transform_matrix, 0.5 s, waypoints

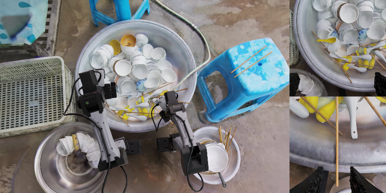R 172 -121 307, 11 8 -99, 53 -85 -1, 37. L 270 197 575, 47 0 -88, 1 -100 0, 94. Camera -21 24 1418, 27 -2 -96, -9 -100 0
right matrix: 0.840 0.532 0.110 0.172 0.526 -0.847 0.081 -0.121 0.136 -0.010 -0.991 0.307; gripper: 0.037
left matrix: 0.883 0.006 0.470 0.270 0.005 -1.000 0.004 0.197 0.470 -0.001 -0.883 0.575; gripper: 0.094

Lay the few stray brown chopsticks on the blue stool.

right matrix: 0.803 0.567 0.181 0.197 0.553 -0.824 0.125 -0.104 0.220 0.000 -0.976 0.243
left matrix: 0.883 0.006 0.470 0.270 0.006 -1.000 0.003 0.197 0.470 0.000 -0.883 0.575
